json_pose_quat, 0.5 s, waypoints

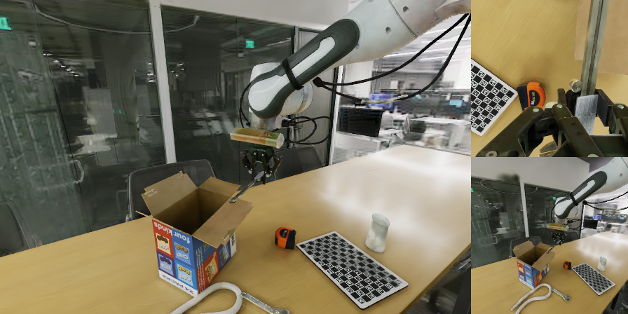R 661 93 318, 5 4 -100, 77 63 6, 36. Camera 62 431 608, 88 -38 -30, -40 -91 -3
{"arm": {"position": [0.661, 0.093, 0.318], "rotation": [0.014, 0.429, 0.903, 0.027], "gripper": 0.036}}

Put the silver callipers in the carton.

{"arm": {"position": [0.706, 0.145, 0.339], "rotation": [0.093, 0.453, 0.886, 0.007], "gripper": 0.000}}
